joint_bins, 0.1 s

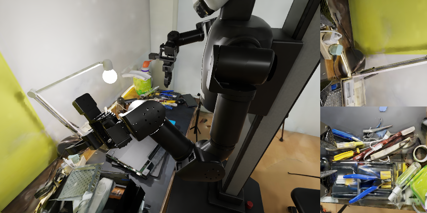R joints -36 -71 48 -111 -149 51 -78, 320 -313 139, 0 -3 -100, -5 -100 3, 37. L joints -4 12 17 -135 -32 76 -63, 488 345 245, 80 -20 -57, -25 -97 -2, 92. Camera 85 662 717, 23 -76 -61, -96 -29 0

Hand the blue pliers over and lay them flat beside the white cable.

129 131 128 138 135 132 134 98 128 128 128 128 128 128 128 255
